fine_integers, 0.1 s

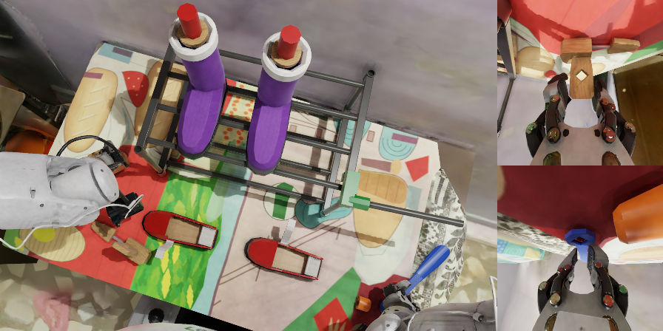R 248 -354 17, 39 -27 -88, 57 82 -1, 18. L 327 369 93, 35 34 -87, -69 72 0, 45. Camera 221 -5 960, 21 7 -98, 30 -95 0
24800,-35444,1713,7930,25459,-2070,1838,32696,36880,9327,-9944,24675,2588,4548

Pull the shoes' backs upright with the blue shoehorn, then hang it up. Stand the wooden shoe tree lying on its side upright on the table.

24797,-35439,1708,7937,25467,-2055,0,32688,36872,9331,-9948,24667,2583,6268
